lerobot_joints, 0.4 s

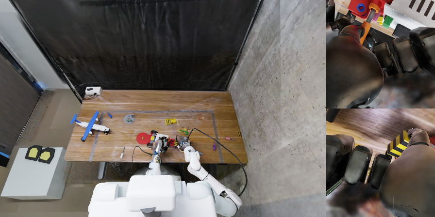R joints -74 -50 -19 -137 -46 -40 25, 424 -168 49, 6 25 -97, -97 25 0, 42, tips -31 -135 240, -29 -189 242, -7 -144 142, 13 -146 138, 32 -150 128. L joints 80 6 44 -115 48 27 24, 421 -104 116, 48 -73 -48, 85 53 3, 6, tips -28 161 226, -31 177 229, -12 152 144, 5 158 133, 24 162 123. Camera -106 -29 1373, 55 -2 -83, -2 -100 2
{"right_j1.pos": -74.2, "right_j2.pos": -50.1, "right_j3.pos": -18.6, "right_j4.pos": -136.8, "right_j5.pos": -46.1, "right_j6.pos": -40.4, "right_j7.pos": 25.3, "right_grip.pos": 44, "right_thumb_x.pos": -30.8, "right_thumb_y.pos": -135.3, "right_thumb_z.pos": 240.2, "right_index_x.pos": -28.9, "right_index_y.pos": -188.9, "right_index_z.pos": 241.9, "right_middle_x.pos": -7.5, "right_middle_y.pos": -144.1, "right_middle_z.pos": 141.8, "right_ring_x.pos": 12.5, "right_ring_y.pos": -146.0, "right_ring_z.pos": 137.6, "right_little_x.pos": 32.2, "right_little_y.pos": -149.7, "right_little_z.pos": 128.1, "left_j1.pos": 80.0, "left_j2.pos": 6.5, "left_j3.pos": 43.8, "left_j4.pos": -115.2, "left_j5.pos": 47.7, "left_j6.pos": 27.1, "left_j7.pos": 23.7, "left_grip.pos": 7, "left_thumb_x.pos": -27.8, "left_thumb_y.pos": 160.7, "left_thumb_z.pos": 226.4, "left_index_x.pos": -30.9, "left_index_y.pos": 176.9, "left_index_z.pos": 228.7, "left_middle_x.pos": -12.2, "left_middle_y.pos": 152.4, "left_middle_z.pos": 143.9, "left_ring_x.pos": 5.3, "left_ring_y.pos": 158.4, "left_ring_z.pos": 133.0, "left_little_x.pos": 24.1, "left_little_y.pos": 162.5, "left_little_z.pos": 123.1}

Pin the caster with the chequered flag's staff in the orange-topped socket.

{"right_j1.pos": -74.2, "right_j2.pos": -50.1, "right_j3.pos": -18.6, "right_j4.pos": -136.8, "right_j5.pos": -46.1, "right_j6.pos": -40.4, "right_j7.pos": 25.3, "right_grip.pos": 0, "right_thumb_x.pos": -30.9, "right_thumb_y.pos": -135.2, "right_thumb_z.pos": 240.3, "right_index_x.pos": -28.9, "right_index_y.pos": -188.9, "right_index_z.pos": 241.9, "right_middle_x.pos": -7.4, "right_middle_y.pos": -144.1, "right_middle_z.pos": 141.9, "right_ring_x.pos": 12.5, "right_ring_y.pos": -146.0, "right_ring_z.pos": 137.6, "right_little_x.pos": 32.1, "right_little_y.pos": -149.7, "right_little_z.pos": 128.0, "left_j1.pos": 79.9, "left_j2.pos": 6.6, "left_j3.pos": 43.7, "left_j4.pos": -114.9, "left_j5.pos": 47.5, "left_j6.pos": 26.9, "left_j7.pos": 23.7, "left_grip.pos": 0, "left_thumb_x.pos": -28.1, "left_thumb_y.pos": 160.1, "left_thumb_z.pos": 226.7, "left_index_x.pos": -30.9, "left_index_y.pos": 177.0, "left_index_z.pos": 228.8, "left_middle_x.pos": -12.2, "left_middle_y.pos": 152.3, "left_middle_z.pos": 144.0, "left_ring_x.pos": 5.3, "left_ring_y.pos": 158.4, "left_ring_z.pos": 133.0, "left_little_x.pos": 24.1, "left_little_y.pos": 162.5, "left_little_z.pos": 123.1}
